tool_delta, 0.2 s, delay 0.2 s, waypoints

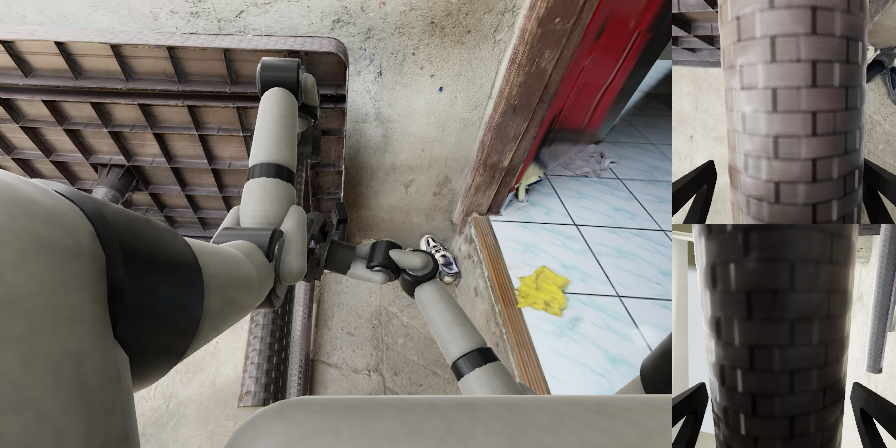R -101 441 395, -96 -15 23, -11 98 16, 89. L -104 408 607, -10 86 49, 99 11 2, 89. Base. Camera 1139, 0 71 70, 100 0 0

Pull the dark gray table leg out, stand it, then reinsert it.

R500501501500500500500 L501502500499500500500 B500501500
